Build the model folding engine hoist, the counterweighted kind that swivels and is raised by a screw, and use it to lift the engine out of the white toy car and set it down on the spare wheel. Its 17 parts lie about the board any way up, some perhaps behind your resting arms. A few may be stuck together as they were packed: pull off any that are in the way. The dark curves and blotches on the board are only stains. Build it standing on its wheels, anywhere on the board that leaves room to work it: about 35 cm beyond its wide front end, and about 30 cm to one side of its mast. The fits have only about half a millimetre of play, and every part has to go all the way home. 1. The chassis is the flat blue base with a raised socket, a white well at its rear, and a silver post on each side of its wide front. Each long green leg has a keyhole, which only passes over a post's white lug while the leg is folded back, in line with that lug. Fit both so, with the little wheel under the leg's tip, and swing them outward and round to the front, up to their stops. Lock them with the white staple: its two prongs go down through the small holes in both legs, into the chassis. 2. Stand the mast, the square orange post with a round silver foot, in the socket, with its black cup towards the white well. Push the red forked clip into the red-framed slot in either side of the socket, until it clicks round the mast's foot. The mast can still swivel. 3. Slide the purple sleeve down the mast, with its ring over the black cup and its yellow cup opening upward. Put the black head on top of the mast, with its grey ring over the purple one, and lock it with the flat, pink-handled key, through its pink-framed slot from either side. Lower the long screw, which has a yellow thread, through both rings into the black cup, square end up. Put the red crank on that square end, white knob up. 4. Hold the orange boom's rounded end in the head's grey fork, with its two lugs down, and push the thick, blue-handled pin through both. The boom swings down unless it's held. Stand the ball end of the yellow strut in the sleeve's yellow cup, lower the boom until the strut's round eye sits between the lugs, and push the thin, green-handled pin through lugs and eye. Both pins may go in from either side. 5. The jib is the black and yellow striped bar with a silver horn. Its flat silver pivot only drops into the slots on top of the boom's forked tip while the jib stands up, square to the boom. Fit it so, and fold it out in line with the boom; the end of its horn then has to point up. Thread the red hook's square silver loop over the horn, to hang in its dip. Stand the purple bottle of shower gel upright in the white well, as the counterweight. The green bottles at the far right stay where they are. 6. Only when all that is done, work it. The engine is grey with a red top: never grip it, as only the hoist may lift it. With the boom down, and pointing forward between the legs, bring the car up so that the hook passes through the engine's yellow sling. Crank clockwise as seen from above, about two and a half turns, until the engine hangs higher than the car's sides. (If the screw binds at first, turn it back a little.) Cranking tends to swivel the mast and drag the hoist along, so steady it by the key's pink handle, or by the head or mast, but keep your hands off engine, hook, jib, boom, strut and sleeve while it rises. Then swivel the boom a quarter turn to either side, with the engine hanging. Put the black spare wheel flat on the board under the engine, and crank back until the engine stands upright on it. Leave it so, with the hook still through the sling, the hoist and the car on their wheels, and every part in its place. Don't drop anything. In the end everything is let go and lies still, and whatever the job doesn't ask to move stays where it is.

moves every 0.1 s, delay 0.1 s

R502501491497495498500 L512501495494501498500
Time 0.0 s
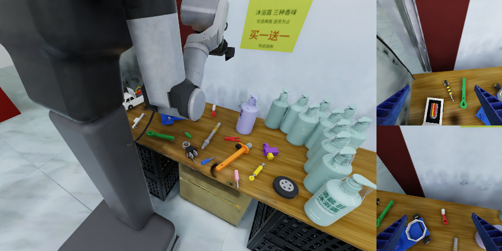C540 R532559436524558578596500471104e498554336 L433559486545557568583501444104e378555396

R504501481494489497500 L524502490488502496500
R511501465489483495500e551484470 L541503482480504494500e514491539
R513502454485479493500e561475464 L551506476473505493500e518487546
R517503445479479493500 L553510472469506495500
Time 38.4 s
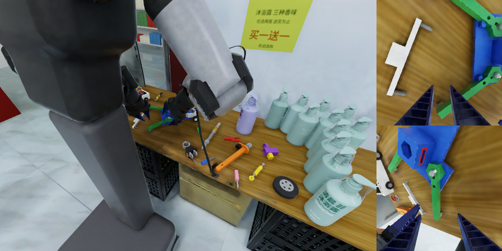C540 R474629413450578537551561440059e521545332 L442636422519594527597478508027e366552399

L461479488501528520500e490492516
L470494494500519515500
L483507499500513509500
L491508500500506504500
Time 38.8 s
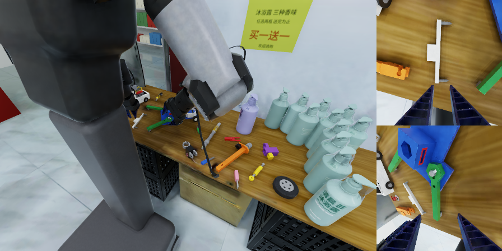C540 R474629413450578537551561440059e521545332 L430633419506597523598500478027e363550405

L497503500
hold
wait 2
L502508501
L503517503501500501500
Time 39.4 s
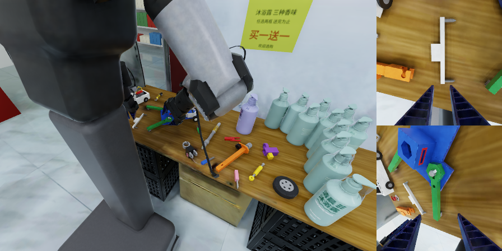C540 R474629413450578537551561440059e521545332 L429636420505597524597501477027e364550406

L502523506
L502526507
L500521507
L500515504
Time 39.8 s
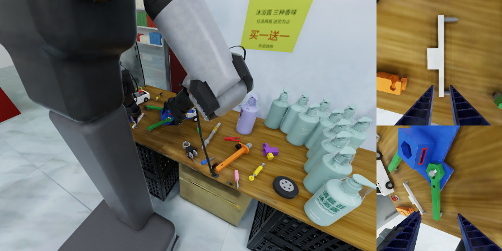C540 R474629413450578537551561440059e521545332 L430644422504597524597502477027e367551405

L501508503500501500473
L500503501500501500473
L500500500500500500486
L500500500500500500493
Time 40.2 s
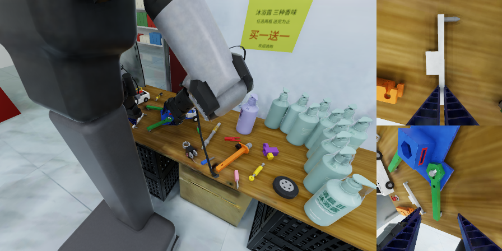C540 R474629413450578537551561440059e521545333 L430646422504597524597501477008e368551405

L500500500500500500493
L500500500500500500493
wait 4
R504491504494505501500 L500490500
R508482508489510502500 L500481501
R513468517485515503500 L496475510506508494493
R515461519479519504500 L492472518511516489493
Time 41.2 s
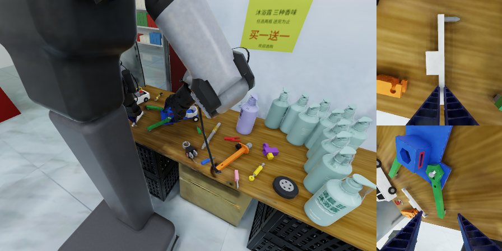C540 R476623415452582530538551423059e523543337 L430639425509596528596499472008e362548407

R511456522477521504492 L485472521515523487493
R505456521476522505492 L488470524517527484493
R492460518475522506487 L487473519518528485493
R484464517475522507491 L491476513519528486493e458467489
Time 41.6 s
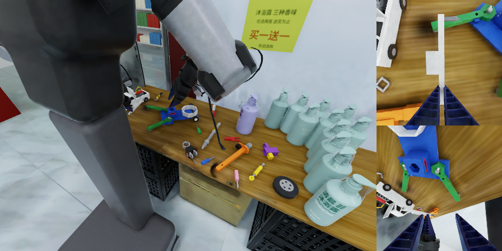C540 R478606422453587514505518402048e525540350 L425627436541581542578492438008e343537408

R474469514475521507485e484499538 L501484497519528490493e473484477
R470472512474521507489e480499536 L506490489521527494493
R472474511473522506493 L522496469522526498493
R479476512473522503500 L530503457523525503493
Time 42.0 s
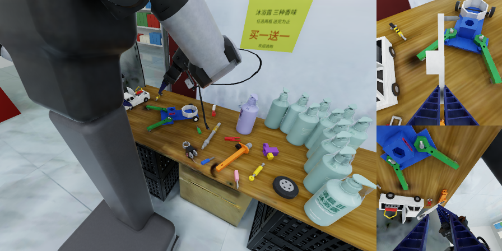C540 R466594426446584496473478406033e519538365 L430621432566562542545511412008e335533400

R484481511475521501500 L533499461524524507493
R487485510476520500500 L526495475526522510493
R487498506483514500500e496488519 L519486493528520512493
R485509503490507500500e498492511 L514481502528519513493
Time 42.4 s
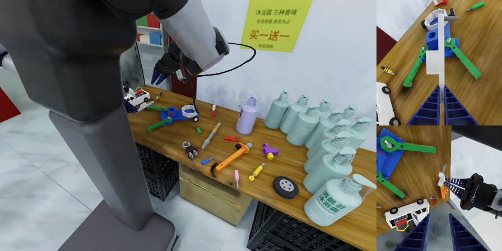C540 R459588431441579485450450429033e514535374 L441619420572557540510549414008e339538397

R494511498495503499500 L509476513528518514493
R498503499 L506475518527518515493
L503473523527516514493
L502472525526515513493
